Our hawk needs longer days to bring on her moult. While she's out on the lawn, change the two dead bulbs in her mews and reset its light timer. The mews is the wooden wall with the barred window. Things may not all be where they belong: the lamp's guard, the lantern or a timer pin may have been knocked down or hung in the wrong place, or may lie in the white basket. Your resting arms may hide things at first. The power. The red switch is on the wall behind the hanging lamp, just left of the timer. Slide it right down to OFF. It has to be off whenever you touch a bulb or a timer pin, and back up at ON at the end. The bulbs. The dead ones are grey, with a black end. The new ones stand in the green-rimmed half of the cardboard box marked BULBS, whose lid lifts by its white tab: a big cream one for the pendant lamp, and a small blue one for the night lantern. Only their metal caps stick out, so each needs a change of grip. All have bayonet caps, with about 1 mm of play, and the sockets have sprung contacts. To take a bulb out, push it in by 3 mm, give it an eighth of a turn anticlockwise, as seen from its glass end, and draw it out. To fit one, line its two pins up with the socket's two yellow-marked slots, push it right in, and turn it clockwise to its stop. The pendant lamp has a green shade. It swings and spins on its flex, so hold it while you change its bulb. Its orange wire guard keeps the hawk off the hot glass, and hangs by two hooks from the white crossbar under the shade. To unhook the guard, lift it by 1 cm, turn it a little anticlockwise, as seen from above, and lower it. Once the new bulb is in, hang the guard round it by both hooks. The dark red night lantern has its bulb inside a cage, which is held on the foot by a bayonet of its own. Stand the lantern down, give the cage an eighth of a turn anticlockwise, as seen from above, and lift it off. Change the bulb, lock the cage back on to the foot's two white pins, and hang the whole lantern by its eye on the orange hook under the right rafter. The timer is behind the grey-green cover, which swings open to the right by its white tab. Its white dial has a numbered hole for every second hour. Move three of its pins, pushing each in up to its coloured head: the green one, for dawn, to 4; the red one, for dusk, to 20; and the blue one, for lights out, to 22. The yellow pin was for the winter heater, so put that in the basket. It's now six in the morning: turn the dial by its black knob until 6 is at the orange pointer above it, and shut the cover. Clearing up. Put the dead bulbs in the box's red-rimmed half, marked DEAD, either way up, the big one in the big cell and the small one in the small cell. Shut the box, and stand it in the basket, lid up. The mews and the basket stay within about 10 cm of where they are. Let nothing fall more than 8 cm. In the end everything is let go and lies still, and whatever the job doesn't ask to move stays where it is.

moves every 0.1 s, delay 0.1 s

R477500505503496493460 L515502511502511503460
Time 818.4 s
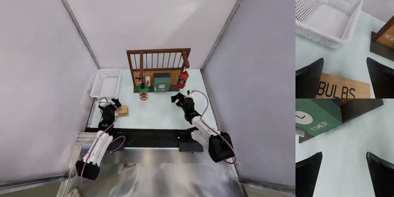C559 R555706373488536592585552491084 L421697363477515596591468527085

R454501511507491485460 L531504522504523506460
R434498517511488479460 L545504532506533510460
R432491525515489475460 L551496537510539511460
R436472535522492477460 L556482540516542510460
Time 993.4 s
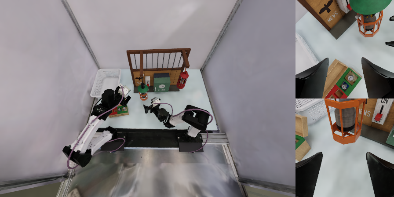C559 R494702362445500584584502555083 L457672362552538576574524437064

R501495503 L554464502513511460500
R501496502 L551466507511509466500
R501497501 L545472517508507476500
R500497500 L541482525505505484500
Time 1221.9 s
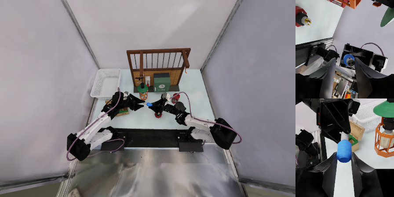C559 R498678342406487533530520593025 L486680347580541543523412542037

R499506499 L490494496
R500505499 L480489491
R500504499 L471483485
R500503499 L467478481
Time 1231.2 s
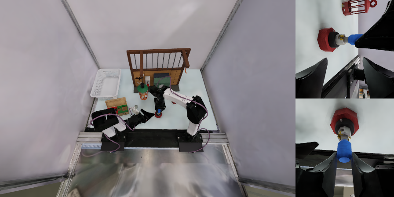C559 R518715346498600504600502505025 L502718339571525566535406498070

R500508500
R500508500
R499508500
R500508500
R500508500
R500508500
R499508500
R500508500
R500508500
R500508500
R500508500
R499508500499508498490
R499508500498516499490
R499508500498523499490
R499508500498527499490
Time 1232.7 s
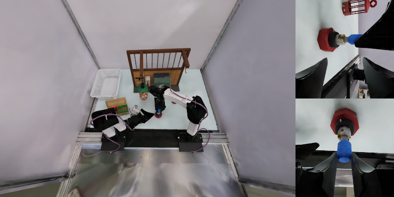C559 R518715346499600504600501500025 L502718339571525566535406498070

R499508500498530499490
R499508500498531499490
R499508500498532499490
R499508500498532499490
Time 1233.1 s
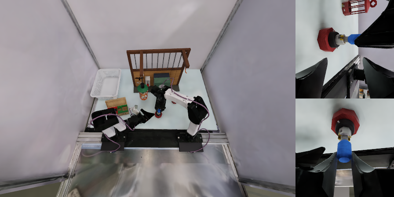C559 R517715346499600504597502475025 L502718339571525566535406498070

R499508500498532499490
R499508500498532499490
R500508500498532499490
R500508500498532499490
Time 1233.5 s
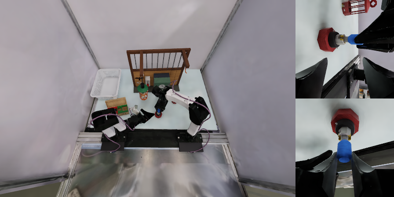C559 R517715346500600504584502446025 L502718339571525566535406498070

R500508501498532499490
R500508501498532499490
R500508501497524498490
R500508501498516498490
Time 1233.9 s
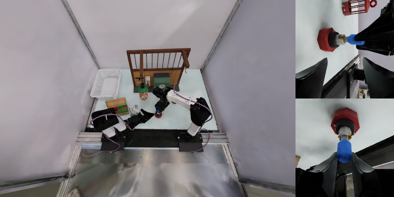C559 R517715346500600504569503428025 L502718339571525566535406498070

R500508500498509498490
R501508500498506498490
R501508500498504498490
R502508500498504498490
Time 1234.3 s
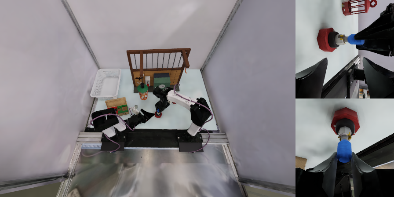C559 R517715347500600503563503422025 L502718339571525566535406498070

R501508500498503498490
R502508500498503498490
R502508500498503498490
R502508500498503498490
R502508500498503498490
R502508500498502498490
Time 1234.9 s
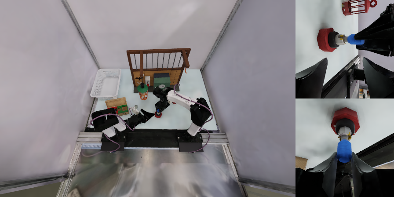C559 R517715347500600503562503422025 L502718339571525566535406498070

R502508500498502498490
R501506500 L500500502510506505515
R501504500499501499490 L500501503519512511515
R501502499 L500502505528518515511
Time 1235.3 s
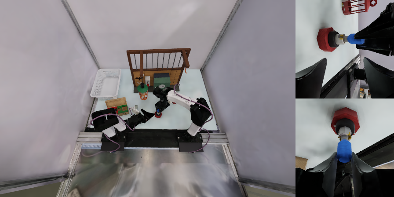C559 R517715347500600503562502422025 L502718339572525565537407495078

R501500499 L500499507534520517500
R501500499500501499526 L501496506537523517500
R501500499500501499526 L503494504539525517500
R501487500500501499524 L503494504540525517500
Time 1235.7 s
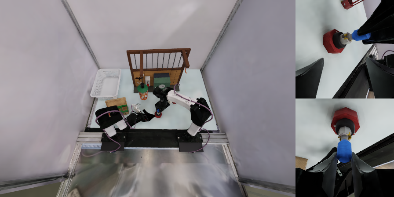C559 R517715347499600503562503422036 L502721340579522557548420465084

R502471500 L504495504541526518500
R508466506504500493533 L505495505541526518500
R514464512509500488533 L506493506541526517500
R528477521516501478524 L506494508540525517500
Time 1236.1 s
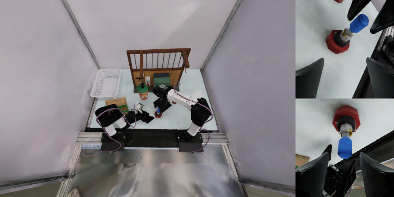C559 R516711348500600504561503421069 L501722341587520545548446431084

R542490526520502470500 L505495507539525517500
R548497532524502464500 L506498508536523516500
R550499537527502461500 L507503508532520514500
R551500540528502459500 L510509508524515511500
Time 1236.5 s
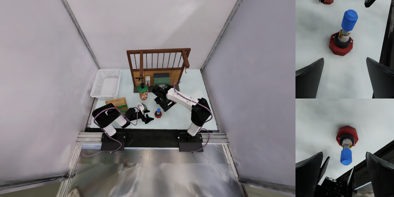C559 R525709354522596520560503420082 L502721342593521531535479409084

R553500540529502458500 L511514508517511508500
R555499539530501457500 L513520509510506505500
R554497540530501457500 L515520509507504502500
R550494542532500458500 L515507510507502498500
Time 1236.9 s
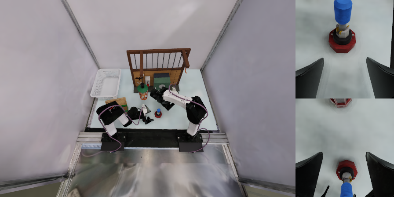C559 R538713363553576537558499419082 L504729343593528524527495404084

R546491545533499459500 L513493510507501495500
R534488535526498469500 L512483509508501493500
R520483526519497479500 L511482509507501494500
R510480518513497488500 L509486508506501495500
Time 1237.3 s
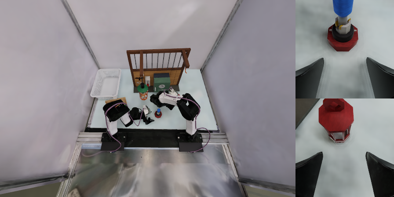C559 R549717371574546550557498418082 L505732343593528524526496403084

R507480513509498492500 L508488507505501496500
R506484510506498493500 L507490506504500497500
R505485508504498493500 L504494503
R505487507503498494500 L502498501
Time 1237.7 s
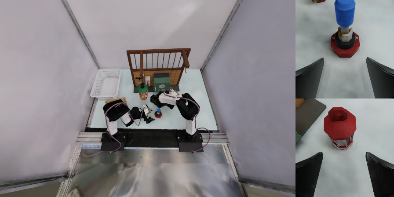C559 R550715373575539553557501418082 L507729345594524525526499403084

R503489505502499495500
R502492504501499496500
R500494502
R499498501
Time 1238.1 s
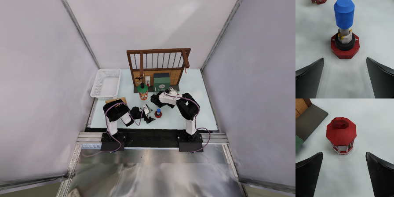C559 R551712374576534555559501419082 L507729345594524524525500403084

hold
R499502500
R499502500
R499502500
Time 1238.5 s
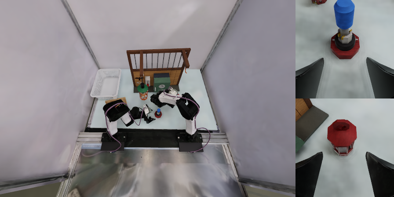C559 R551711374576533555559500419082 L507729345594524525525500403084

hold
R499501500
R499502500
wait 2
R502503503
R505504506500499501500
R508505508
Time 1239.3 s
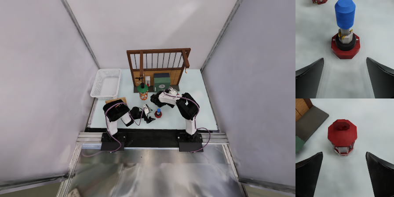C559 R551712375576534555559500419082 L507729345594524525526500403084

R510506508500497501500
R511505506500497500500
R511502507501497500500
R510498509502497501500
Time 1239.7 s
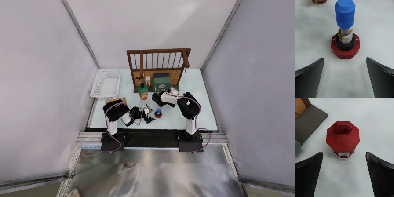C559 R554715377576535555559499419082 L507729345594524525526500403084

R511498509
R512498508
R510498509
R507497506
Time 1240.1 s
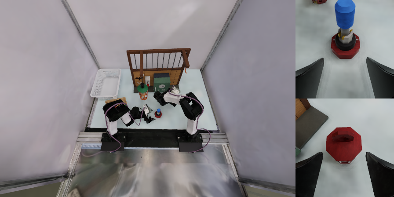C559 R557716380575536556560500420082 L507729345594524525526500403084

R507497505
R507496505
R509496504
R510496504
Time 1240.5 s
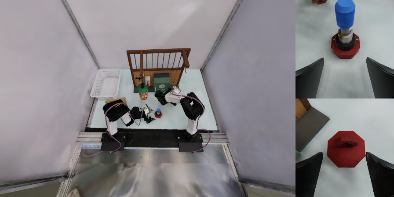C559 R559718382574536556560500420082 L507729345594524525526500403084

R510496504
R509496504
R507495503
R504495501
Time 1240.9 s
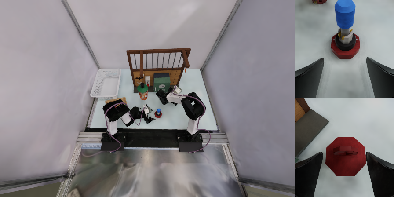C559 R561718384575536556560500420082 L507729345594524525526500403084

R503494499
R503494498
R503494497
R503494497
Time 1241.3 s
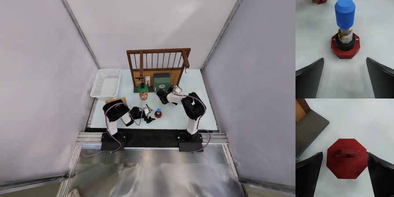C559 R561718384574536557561499421082 L507729345594524525526500403084

R503494498
R502496499
hold
hold
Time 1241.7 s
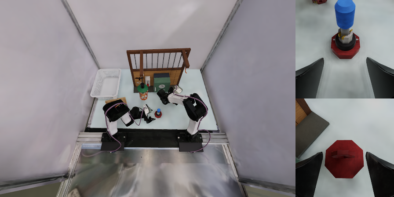C559 R562717384574535558561501421082 L507729345594524525526500403084

hold
hold
hold
hold
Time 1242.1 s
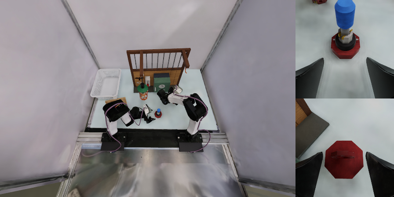C559 R562717384574535558561501421082 L507729345594524525526500403084

R500501500500501499460
R500501500500501500460
R500501500500501500460
R499501500500500500460
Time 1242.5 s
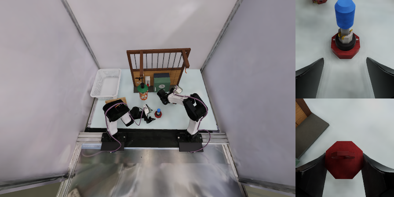C559 R562716384574534558561501421057 L507729345594524525526500403084

R499502500500500500460
R499501501500500500460
R499482500
R499464500
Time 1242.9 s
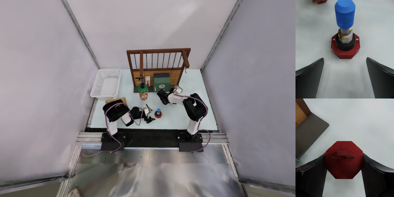C559 R562716384574534558561501421057 L507729345594524525526500403084

R498446500500499500490
R496433500502497501490
R491434494502490502490
R487442488500484500490
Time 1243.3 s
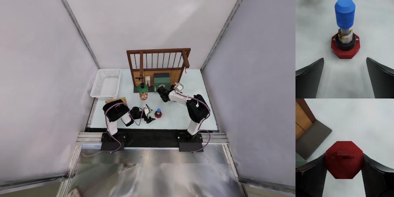C559 R562705384574534558561502421057 L507729345594524525526500403084

R478456481498473498490
R469468477497465498490
R462479476496458498490
R454479481497454500490
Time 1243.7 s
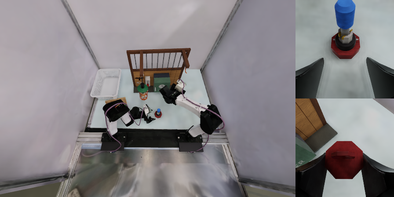C559 R559690377561532572576501435057 L507729345594524525526500403084

R450480484498452500490
R447482484499451500490
R446485484499451500490
R445487482499450500490
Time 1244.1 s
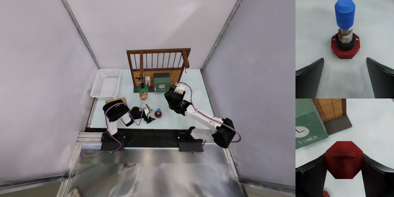C559 R550685370530534589595500468057 L507729345594524525526500403084

R445490481500450500490
R444492478500450501490
R444495476501450501490
R443496475502449502490
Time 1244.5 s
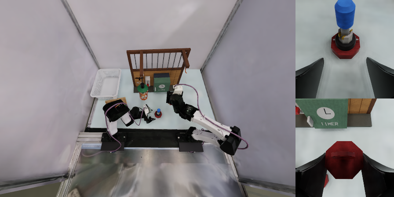C559 R541683365496536593600498505057 L507729345594524525526500403084

R443496473502449503490
R444495472503449504490
R445491472504450505490
R446490471505450506490
